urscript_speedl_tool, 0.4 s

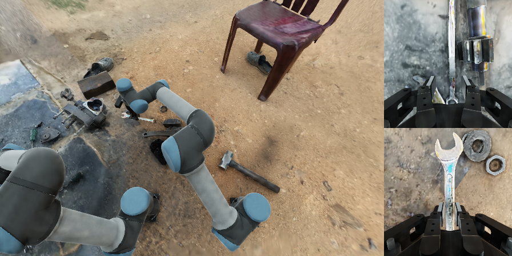R -322 991 651, 0 100 0, 20 0 98, 17. L -833 958 164, -1 100 0, 65 0 76, 40. Camera 1072, 2 87 50, 100 -2 0

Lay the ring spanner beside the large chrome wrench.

speedl(in_tool([0.000, 0.000, 0.000, 0.00, 0.00, 0.00]), a=5) # right
rq_move(255) # right
speedl(in_tool([-0.001, 0.000, 0.000, 0.00, 0.00, 0.00]), a=5) # left
rq_move(135) # left
